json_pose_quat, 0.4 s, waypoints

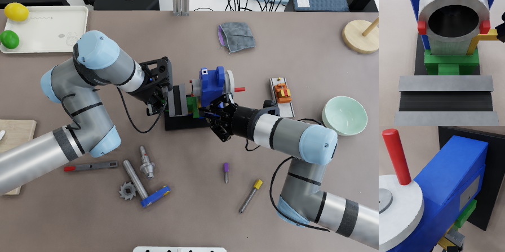R 480 -69 148, 45 70 -56, -76 -2 -64, 14. L 535 51 87, 4 -39 -92, -100 -9 0, 27. Camera 211 -16 774, 34 -2 -94, 0 -100 1
{"right": {"position": [0.480, -0.069, 0.148], "rotation": [0.469, -0.714, 0.518, 0.026], "gripper": 0.014}, "left": {"position": [0.535, 0.051, 0.087], "rotation": [0.134, 0.722, -0.663, 0.148], "gripper": 0.027}}

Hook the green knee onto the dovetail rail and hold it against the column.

{"right": {"position": [0.480, -0.069, 0.134], "rotation": [0.469, -0.715, 0.518, 0.025], "gripper": 0.000}, "left": {"gripper": 0.000}}
